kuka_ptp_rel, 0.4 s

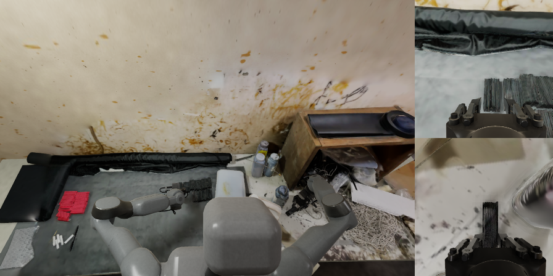R joints 27 33 -113 49 11 42 -43, 447 -556 17, -7 12 -99, 87 50 0, 26. L joints -14 -46 82 -95 -116 0 -52, 579 196 79, 64 6 -77, 9 -100 0, 42. Camera -113 36 1359, 67 -2 -75, -3 -100 1

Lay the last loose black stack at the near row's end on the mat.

R: PTP_REL {A1 -0.85, A2 -0.59, A3 2.33, A4 0.01, A5 -1.01, A6 -0.15, A7 -0.98}
R: GRIP(0.0)
L: PTP_REL {A1 -0.20, A2 0.19, A3 -0.06, A4 -0.31, A5 -0.08, A6 0.13, A7 -0.17}
L: GRIP(42.8)
